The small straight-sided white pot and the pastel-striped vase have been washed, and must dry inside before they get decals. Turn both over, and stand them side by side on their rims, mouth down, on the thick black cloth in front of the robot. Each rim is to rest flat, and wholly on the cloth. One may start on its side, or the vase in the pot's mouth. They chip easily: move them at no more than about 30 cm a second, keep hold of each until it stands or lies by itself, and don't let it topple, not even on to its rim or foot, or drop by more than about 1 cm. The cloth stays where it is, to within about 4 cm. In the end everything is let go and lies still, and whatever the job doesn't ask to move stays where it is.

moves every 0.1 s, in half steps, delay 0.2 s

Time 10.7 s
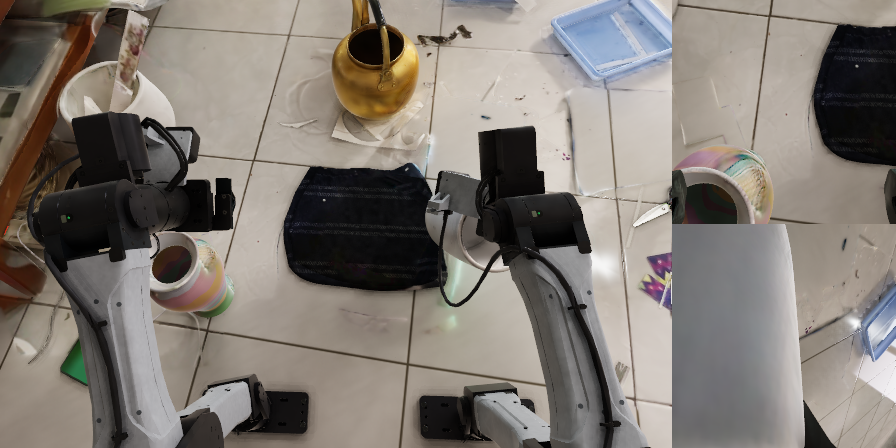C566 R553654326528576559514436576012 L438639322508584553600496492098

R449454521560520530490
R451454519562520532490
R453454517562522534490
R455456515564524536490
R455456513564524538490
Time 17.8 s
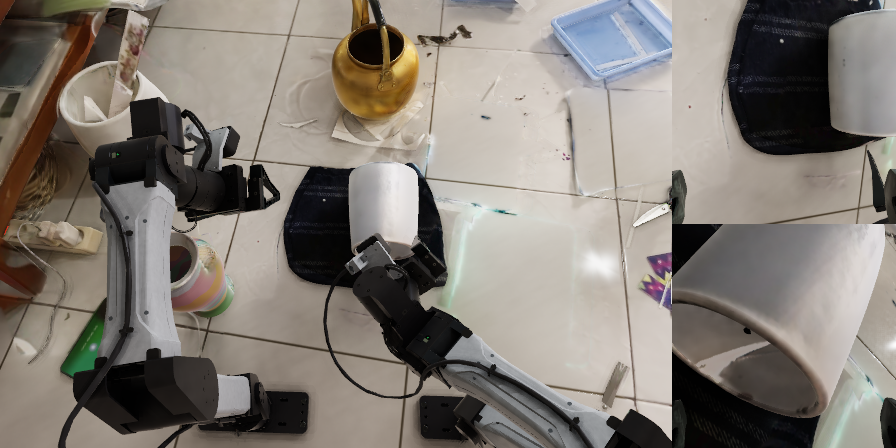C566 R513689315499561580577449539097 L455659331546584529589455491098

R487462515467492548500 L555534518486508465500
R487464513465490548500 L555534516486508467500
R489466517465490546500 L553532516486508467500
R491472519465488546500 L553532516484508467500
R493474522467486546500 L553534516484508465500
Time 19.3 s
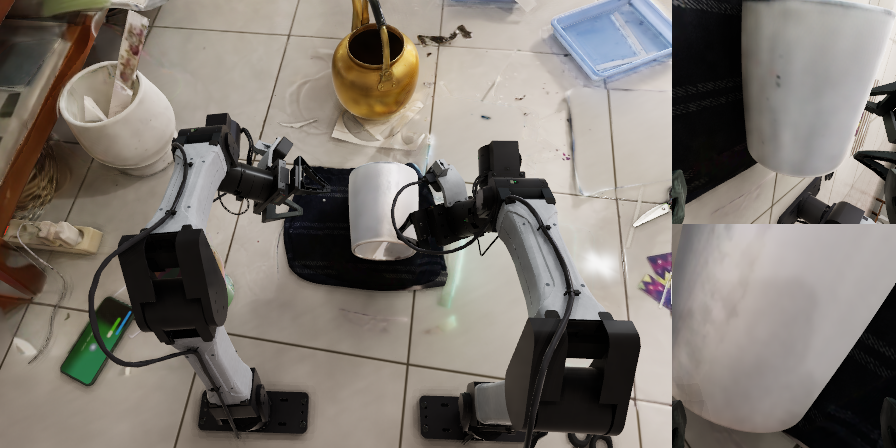C566 R523687327436575516573554542097 L479682342585553501553415504098

R513496551490494553500 L549528509486504467500
R511496551495498550500 L546526509488504467500
R511496551499500546500 L542522507488502469500
R509492545501502540500 L536514508494502474500
R509492541504504532500 L532506506495502478500
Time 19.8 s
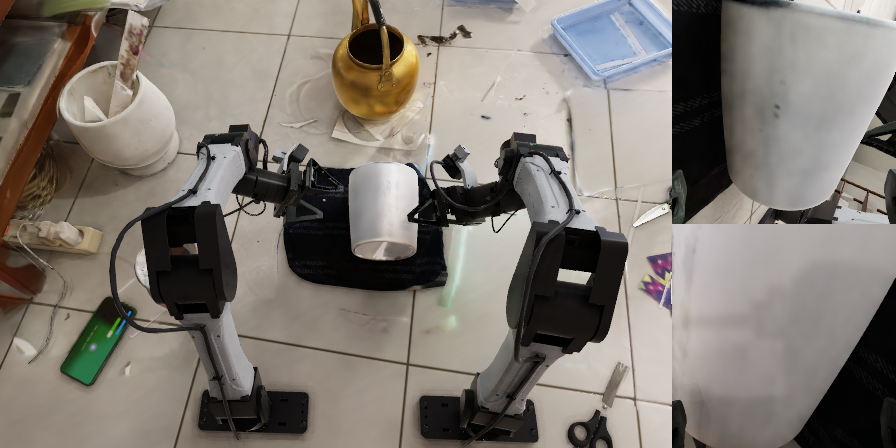C566 R525690334416555504553579532097 L485688343592540496540409511098

R508494537504504526500 L528506506495502480500
R510494533504506524500 L524506508497500482500
R510498531503506522500 L524504508499500482500
R512500529501508522500 L522504505499500484500
R512500531501508520500 L522506503495502484500
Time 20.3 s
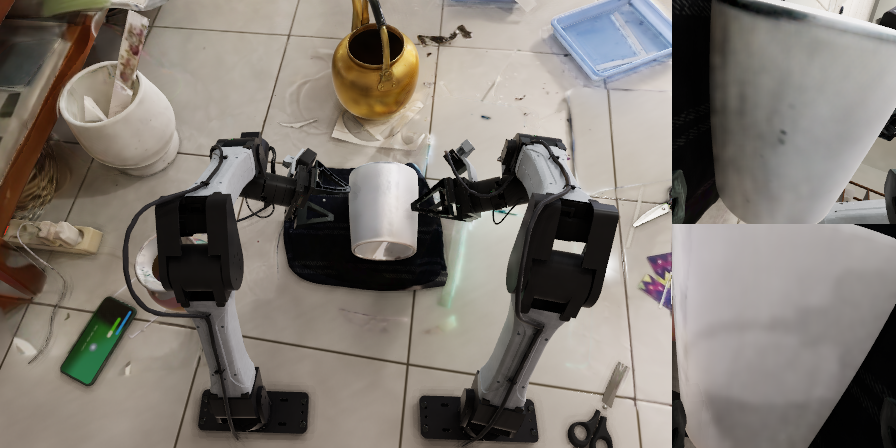C566 R525691337410543503542586529097 L488690344594533495534407513098

R512496525503506514500 L518506501495502488500
R513494521505506510500 L514504503497502490500
R511492517506506506500 L512494505503500490500
R511492515504506506500 L512492505503500490500
R511494515504506506500 L512492503501502492500
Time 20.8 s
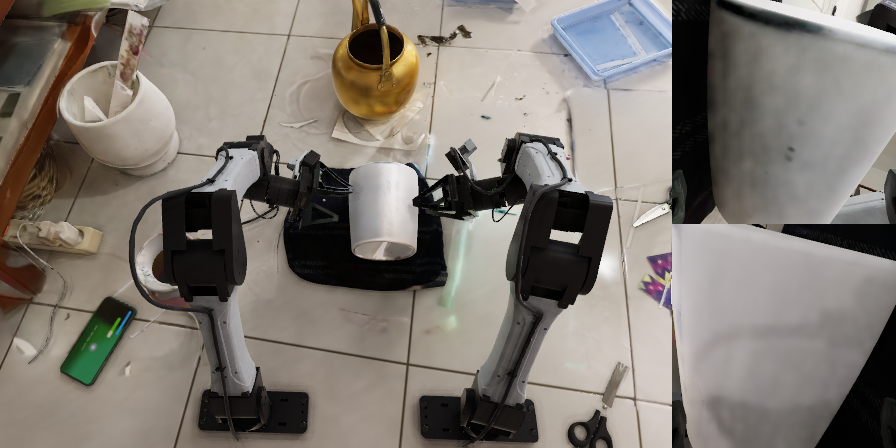C566 R525692339407537503537589527097 L490692344595530494531406515098

R511494515504506504500 L510492503501502492500
R509496511502504504500 L508496505502502494500
R506498506 L504496504
R502500502 L502496502
R502502500 L502496502
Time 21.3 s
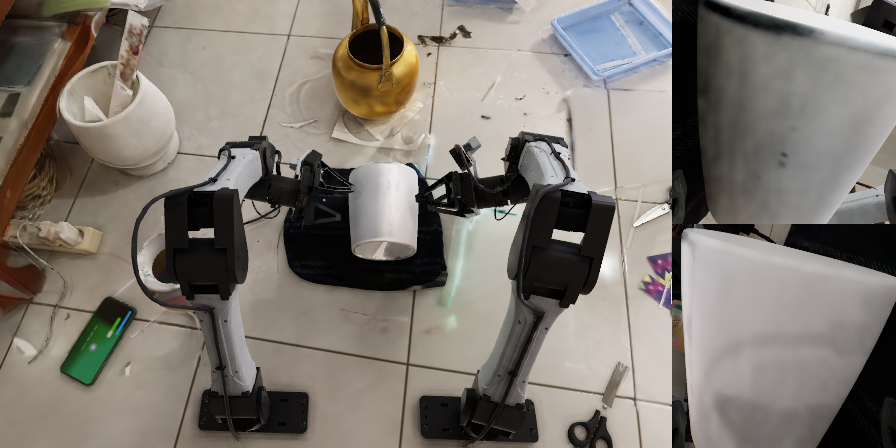C566 R526691341407535506535589528097 L491691345596527494527405514098

hold
hold
hold
hold
hold
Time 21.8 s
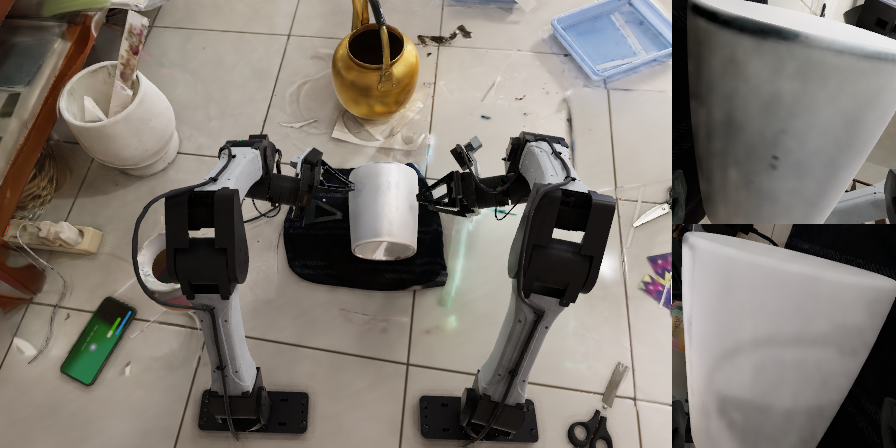C566 R527691341406535506535589528097 L491691345596526493527405514098

hold
R486500501496502500500 L512502503496502500500
R470502502494506500500 L524502506494504502500
R464504500492506499500 L532506504494504502500
R455494489488502503500 L530506500494502500500
R451478489492498503500 L528502498
R451474489498498506500 L530498494494500496500
R447468484497496508500 L535490482491504491500
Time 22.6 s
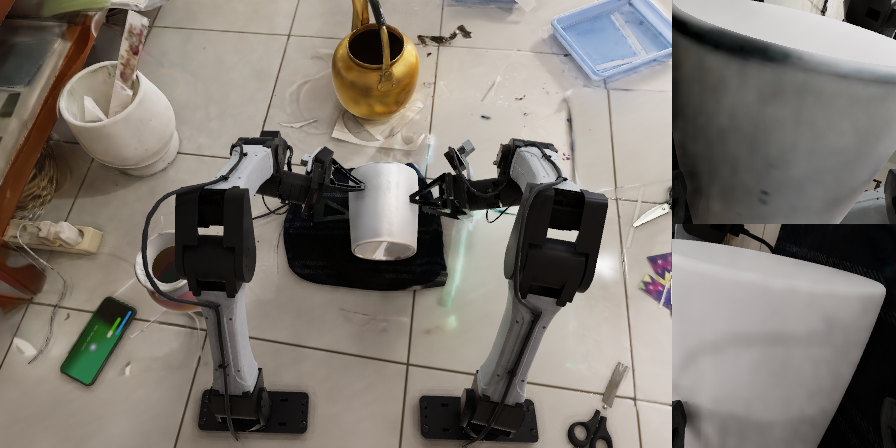C566 R523695342407535507536590524097 L497692346596526490528405512098

R443466482497494510500 L540480475491506487500
R439454482499492514500 L548458475495508480500
R437444484503492518500 L558436474496510470500
R437428488507492520500 L556418474498508466500
R439410490509494523500 L556400476500508464500
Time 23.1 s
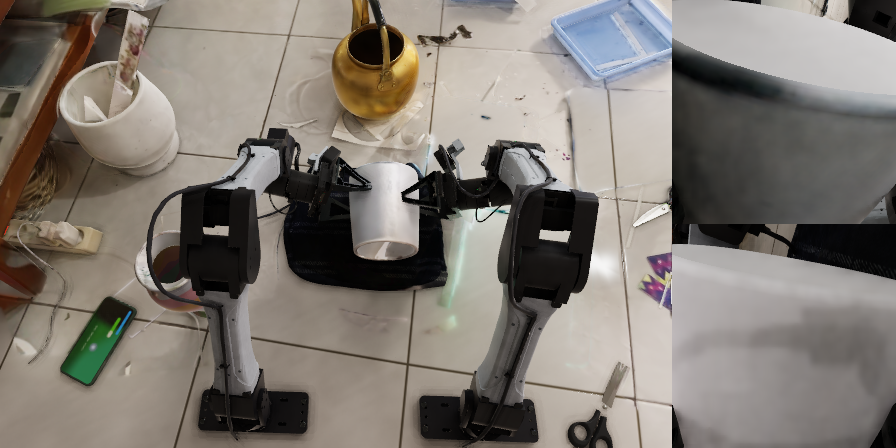C566 R518693342406532507533592523097 L499692346596526489528405513098

R441388484517494523500 L556378468508510462500
R441368478526496524500 L557358464519510461500
R441372482526496524500 L554362465519510461500
R442376474538496527500 L553362457529512462500
R444388464544494529500 L554372447537516462500
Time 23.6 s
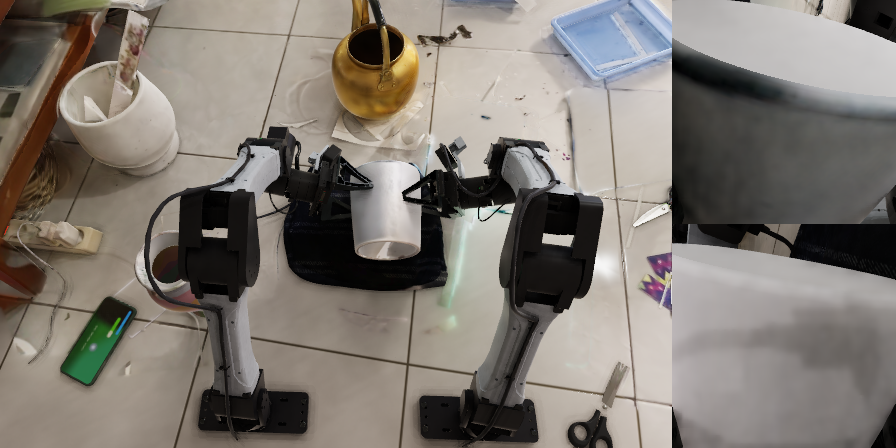C566 R519687342407535510536589529098 L500686345596525491526404507098

R447392454550494529500 L552376437543518463500
R449390453558492528500 L552374435549520461500
R449390451560490528500 L550374433553520461500
R449396449558488528500 L549380429553522461500
R450404445556486528500 L545386425551524463500
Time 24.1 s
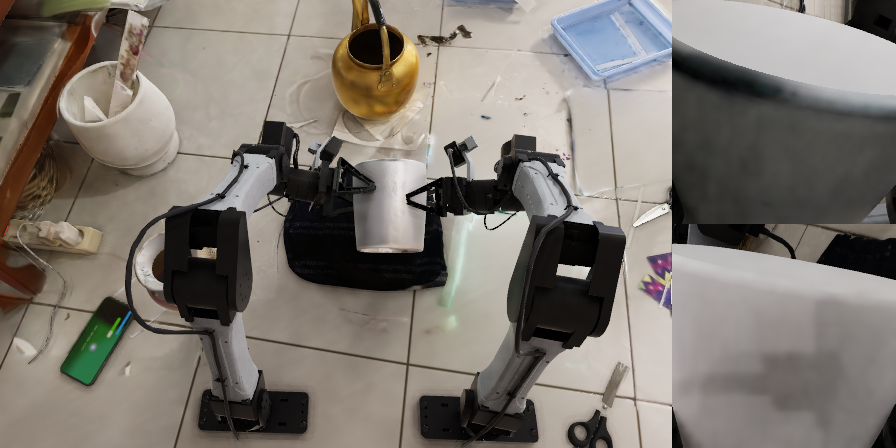C566 R521681338408533520539578549098 L501680342597524495523404483098

R450410443556484528500 L543392423549526463500
R452416441556482526500 L543398421551528463500
R452420441559480524500 L543402421553530463500
R454424439559480522500 L541406419554532465500
R454428439557478520500 L540410416556532468500
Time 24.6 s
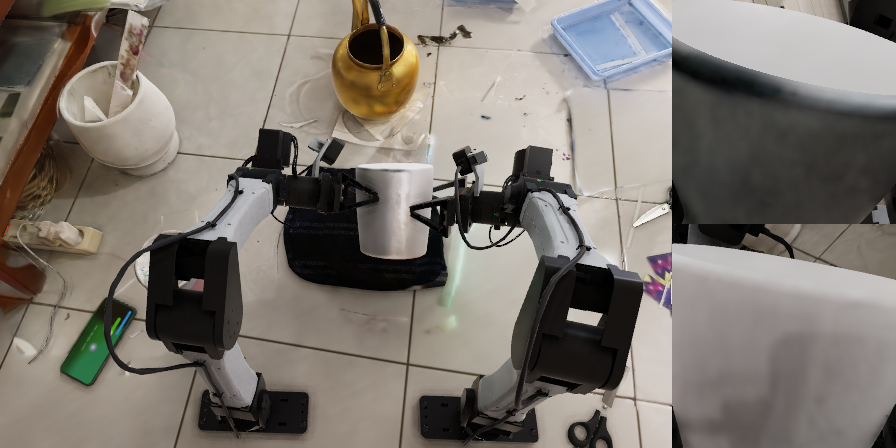C566 R522678334409529531542558570098 L503676338598521500519413454098

R454434437555476518500 L540416414556532468500
R456438437557474514500 L540424416558534468500
R454446435557474512500 L538430416556534470500
R454452435559474510500 L536436416556534472500
R452456435558474508500 L534440416556534474500
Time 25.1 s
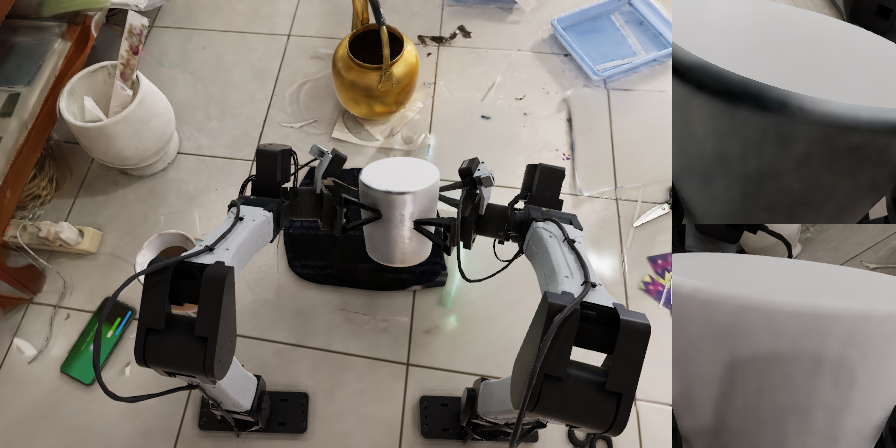C566 R524677330412525540546529584098 L504676333599515503513434426098

R454460435556474506500 L533446418558536476500
R454466437554474504500 L533452420558536478500
R454468439550474503500 L533456422554534477500
R452470441542474505500 L531458426547534479500
R452476445534474504500 L531464428537534484500
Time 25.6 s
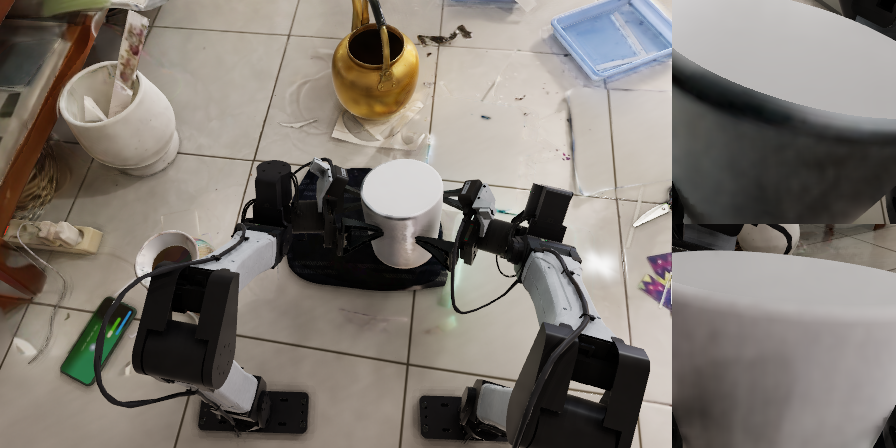C566 R525677327414522546547501588098 L505677330599509505508458410098

R453482447528474506500 L533472430529534486500
R453482449530474504500 L533474432533534486500
R453482449532476502500 L534478434531534486500
R451482451528476504500 L532476434529534488500
R451478453522474505500 L532472436521534491500
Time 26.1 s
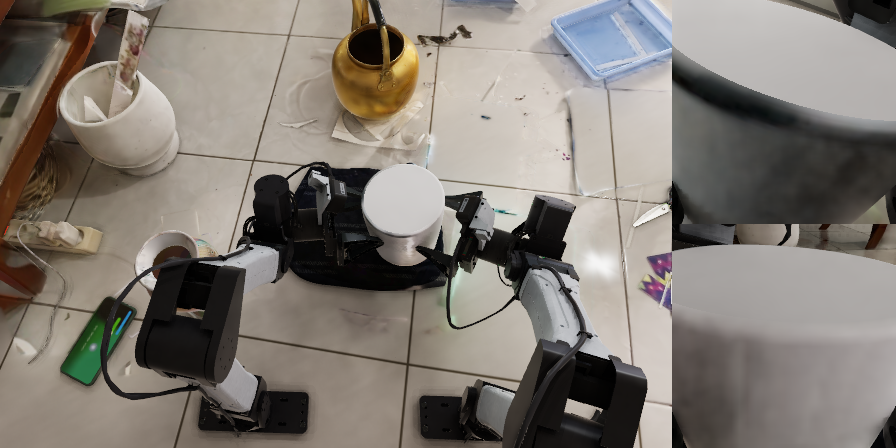C566 R525679325416521549547486587098 L505678328600505505506474404098

R451476457515472509500 L532470438514532493500
R451472459515472509500 L532466440515532491500
R451470459515472511500 L532464440515532491500
R451470459513472511500 L532464440513532491500
R451470459513472513500 L530462440512532493500
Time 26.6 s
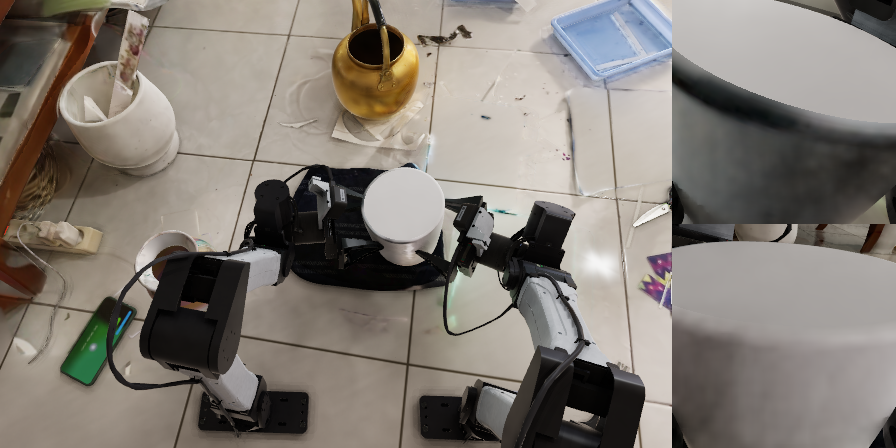C566 R525680324417521551548482586098 L506679328600504504505478403098

R451470459513472513500 L532462440512532493500
R451470459513472513500 L532462440513532491500
R450466461515472513500 L532458442515530491500
R450466461515472513500 L532460442513530491500
R451466459513472513500 L530460442512530493500
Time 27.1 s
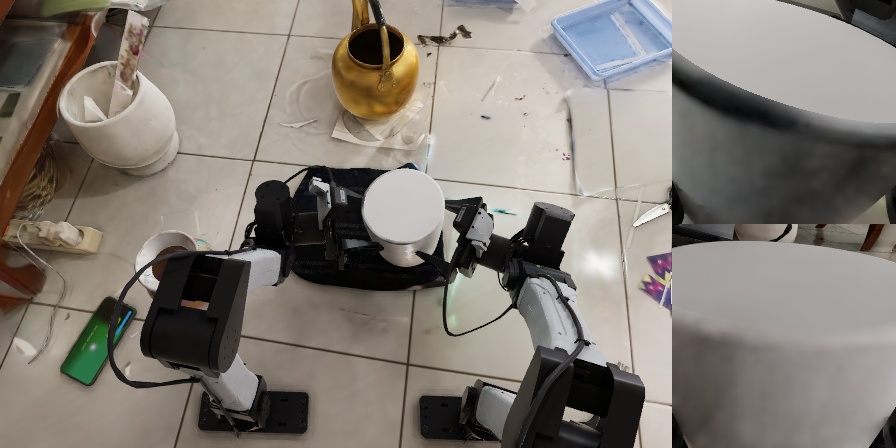C566 R525680324417522551548482586098 L506680327600504504505478403098

R451468459513472513500 L530460440512530493500
R451468459513472513500 L532460440512532493500
R450466461513472513500 L532458442513530491500
R450464461513472513500 L530458442515530491500
R450464461515472513500 L532458442513530491500
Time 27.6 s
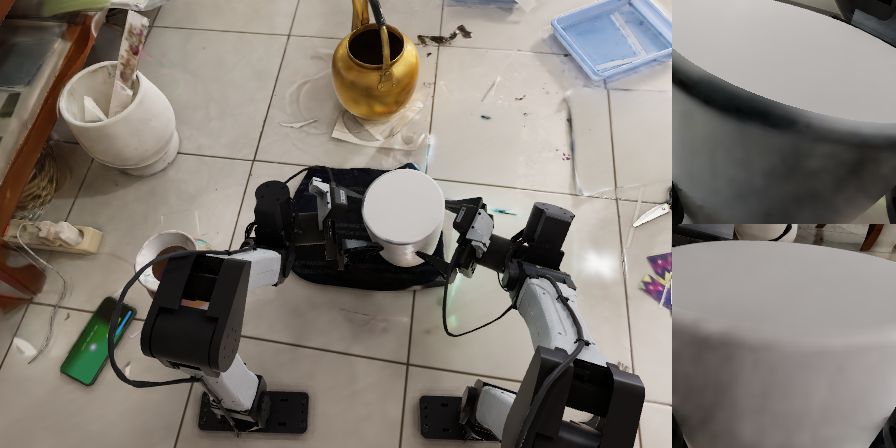C566 R525681324417522551548482586098 L506680327600504504505477403098

R450466461513472513500 L532460442512530493500
R450466461513472513500 L532460442512530493500
R450466461513472513500 L532460442512530493500
R450466461513472513500 L532458442512530493500
R450466461513472513500 L532458442512530493500
